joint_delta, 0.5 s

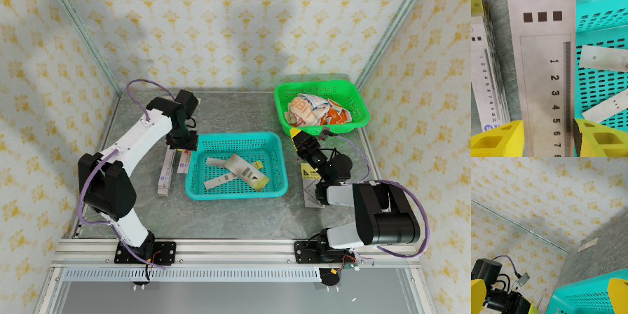R joints 1 85 16 80 -36 69, 343 -199 211, 78 61 17, 40 -28 -87, 92. L joints -19 101 90 -71 -2 -18, 331 172 146, 15 -1 -99, -9 -100 0, 34. Camera -112 3 855, 50 -1 -87, 0 -100 0

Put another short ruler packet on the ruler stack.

R504517495550513507499 L505476494486497490494
